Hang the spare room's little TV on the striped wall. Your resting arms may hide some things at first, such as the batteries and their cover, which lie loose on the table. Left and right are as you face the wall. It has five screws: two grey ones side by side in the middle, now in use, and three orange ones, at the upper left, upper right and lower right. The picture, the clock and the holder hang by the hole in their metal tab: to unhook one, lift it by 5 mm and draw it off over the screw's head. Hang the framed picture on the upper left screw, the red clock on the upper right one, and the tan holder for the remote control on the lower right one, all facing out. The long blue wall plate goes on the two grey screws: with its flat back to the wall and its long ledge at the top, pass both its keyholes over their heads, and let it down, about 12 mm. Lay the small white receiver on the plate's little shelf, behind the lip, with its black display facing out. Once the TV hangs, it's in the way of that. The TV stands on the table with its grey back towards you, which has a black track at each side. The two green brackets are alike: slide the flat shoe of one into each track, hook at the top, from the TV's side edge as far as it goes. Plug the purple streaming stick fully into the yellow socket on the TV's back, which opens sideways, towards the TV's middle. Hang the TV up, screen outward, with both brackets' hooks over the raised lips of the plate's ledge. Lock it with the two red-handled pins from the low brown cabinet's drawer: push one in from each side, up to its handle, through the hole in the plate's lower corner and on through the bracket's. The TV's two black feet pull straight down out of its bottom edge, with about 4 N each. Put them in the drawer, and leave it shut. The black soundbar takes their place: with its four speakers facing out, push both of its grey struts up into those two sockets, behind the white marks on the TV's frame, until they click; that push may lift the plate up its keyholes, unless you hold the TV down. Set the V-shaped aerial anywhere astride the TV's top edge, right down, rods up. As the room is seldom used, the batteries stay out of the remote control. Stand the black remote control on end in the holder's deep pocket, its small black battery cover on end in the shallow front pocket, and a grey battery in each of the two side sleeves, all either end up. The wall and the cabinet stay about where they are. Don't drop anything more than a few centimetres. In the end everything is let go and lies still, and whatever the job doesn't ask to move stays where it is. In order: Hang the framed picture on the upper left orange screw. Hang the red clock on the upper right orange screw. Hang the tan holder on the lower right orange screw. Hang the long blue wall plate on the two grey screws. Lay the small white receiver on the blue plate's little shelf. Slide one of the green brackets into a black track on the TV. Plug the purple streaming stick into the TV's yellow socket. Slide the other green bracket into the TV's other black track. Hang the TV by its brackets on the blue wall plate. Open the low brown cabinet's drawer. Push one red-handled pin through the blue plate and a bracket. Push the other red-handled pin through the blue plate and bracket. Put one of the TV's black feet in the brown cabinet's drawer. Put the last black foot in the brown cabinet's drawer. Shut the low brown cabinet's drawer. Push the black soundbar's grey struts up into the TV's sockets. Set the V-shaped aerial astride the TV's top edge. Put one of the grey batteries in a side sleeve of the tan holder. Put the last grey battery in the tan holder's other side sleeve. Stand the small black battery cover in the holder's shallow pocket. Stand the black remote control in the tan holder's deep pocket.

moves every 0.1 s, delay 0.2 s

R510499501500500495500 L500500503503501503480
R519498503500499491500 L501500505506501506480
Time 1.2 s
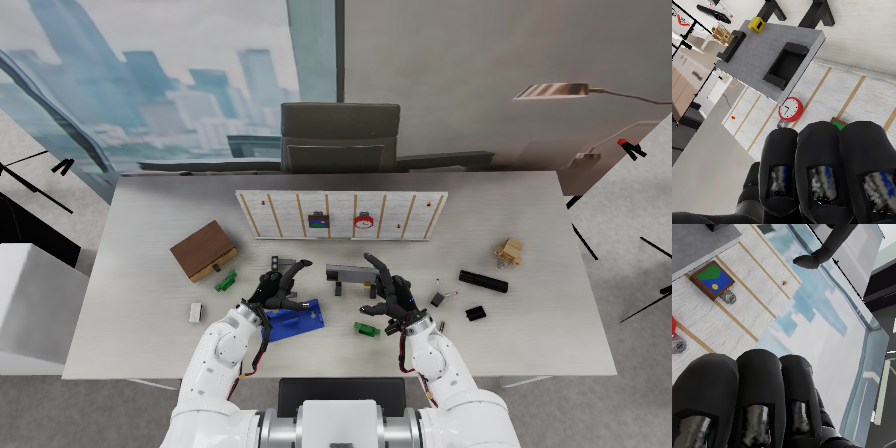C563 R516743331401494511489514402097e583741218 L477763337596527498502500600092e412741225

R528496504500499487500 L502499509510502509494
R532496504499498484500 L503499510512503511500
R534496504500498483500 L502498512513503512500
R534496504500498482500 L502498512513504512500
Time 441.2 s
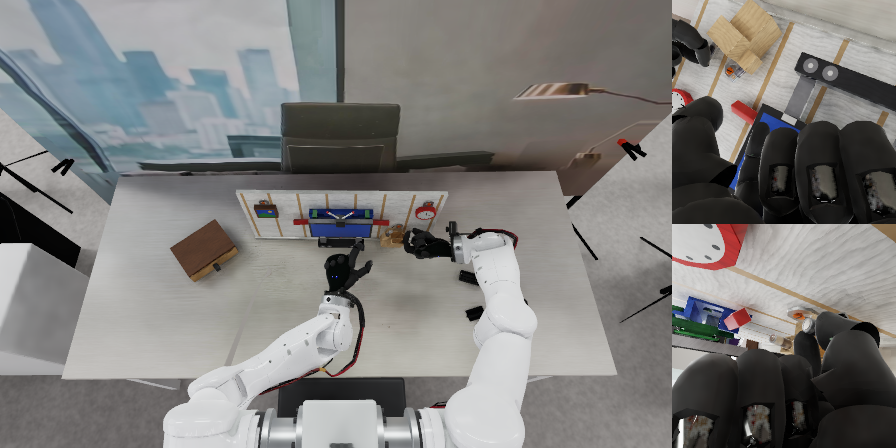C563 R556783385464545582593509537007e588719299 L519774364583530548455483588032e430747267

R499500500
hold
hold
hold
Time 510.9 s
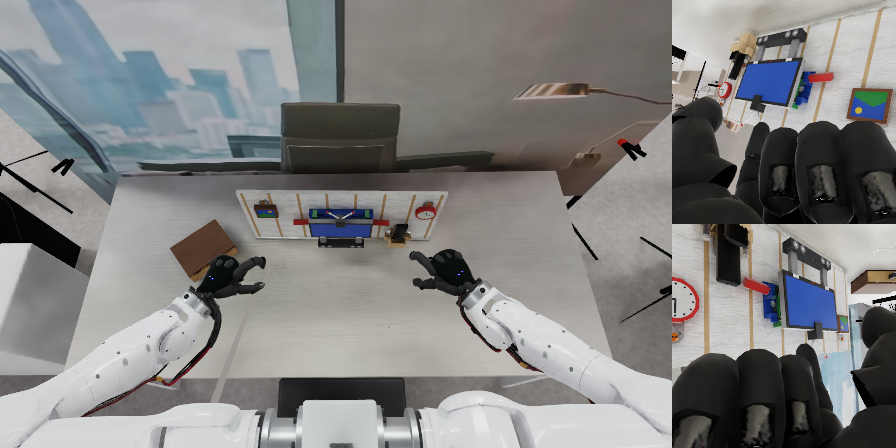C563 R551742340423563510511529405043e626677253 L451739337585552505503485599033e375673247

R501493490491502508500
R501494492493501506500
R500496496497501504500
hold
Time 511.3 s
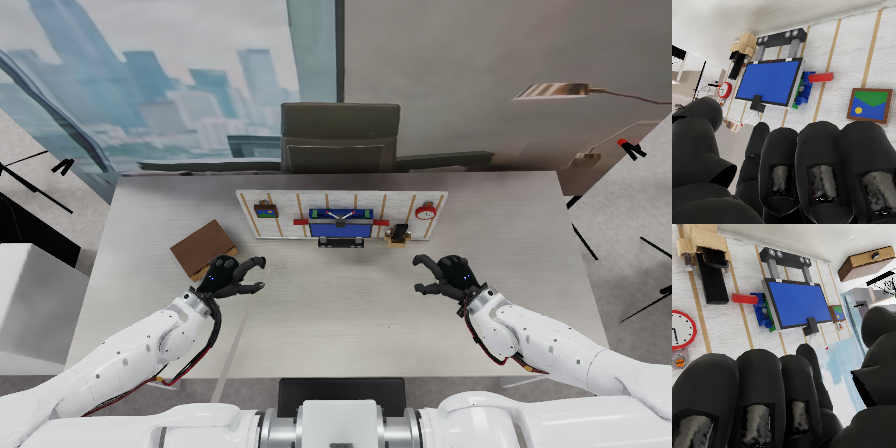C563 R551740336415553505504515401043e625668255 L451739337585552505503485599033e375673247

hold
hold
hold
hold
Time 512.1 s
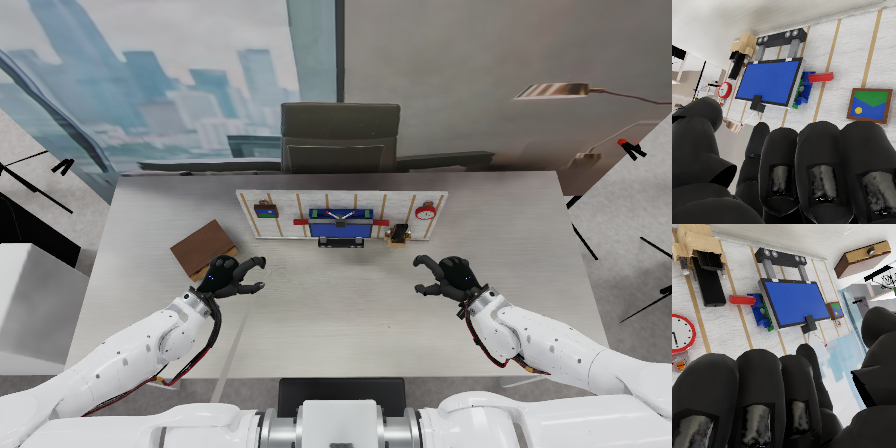C563 R551740336415552505503515401043e625667256 L451739337585552505503485599033e375673247

hold
hold
hold
hold
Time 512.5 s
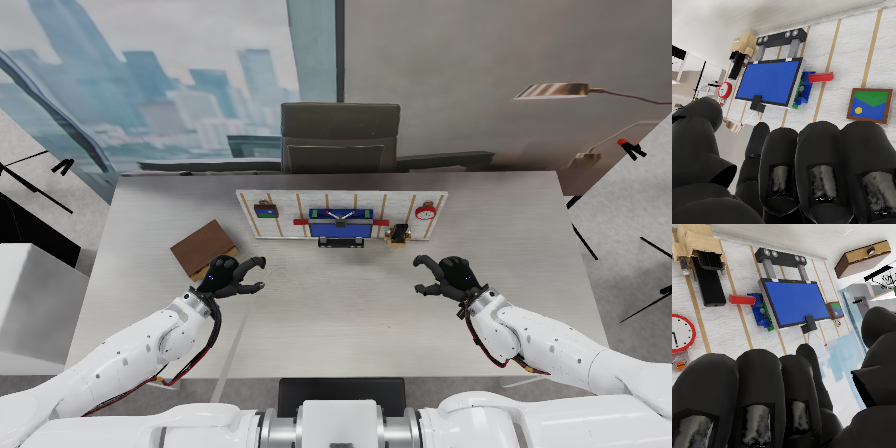C563 R551740336415552505503515401043e625667256 L451739337585552505503485599033e375673247

hold
hold
hold
hold
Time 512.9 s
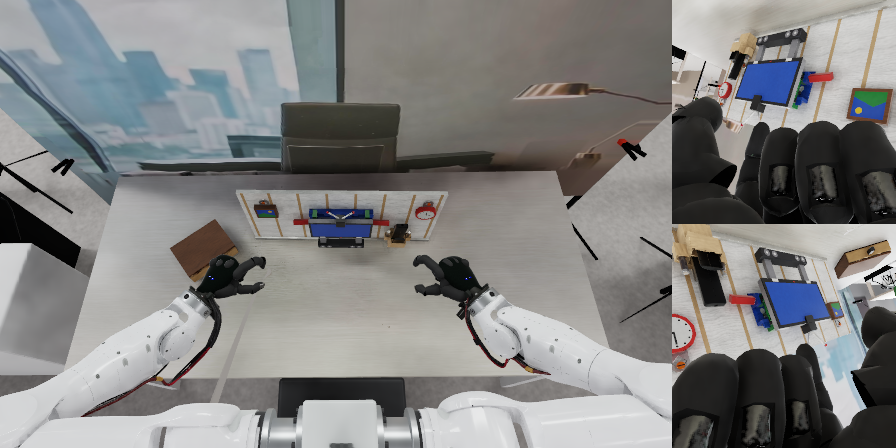C563 R551740336415552505503515401043e625667256 L451739337585552505503485599033e375673247

done
